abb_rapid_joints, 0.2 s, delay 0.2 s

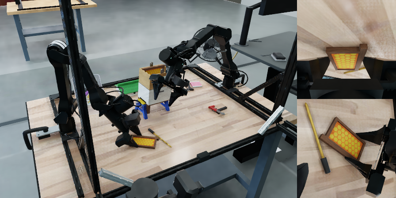R joints 11 119 95 -27 -14 -75, -145 62 161, -35 58 -74, 9 81 59, 79. L joints -31 92 21 21 3 4, -173 200 11, -38 -52 -77, 80 -60 1, 68. Camera -937 524 731, 76 -38 -52, -44 -90 0
T_ROB_R: MoveAbsJ [11.4,118.8,95.3,-26.9,-13.5,-74.9], vmax, fine, tool0;
T_ROB_R: g_MoveTo 79.2;
T_ROB_L: MoveAbsJ [-31.4,92.4,20.7,21.4,3.1,4.0], vmax, fine, tool0;
T_ROB_L: g_MoveTo 67.9;

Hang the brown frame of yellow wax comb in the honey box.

T_ROB_R: MoveAbsJ [12.1,118.4,94.1,-25.4,-11.6,-70.7], vmax, fine, tool0;
T_ROB_R: g_MoveTo 79.8;
T_ROB_L: MoveAbsJ [-31.4,89.9,21.5,18.0,3.2,4.1], vmax, fine, tool0;
T_ROB_L: g_MoveTo 56.0;
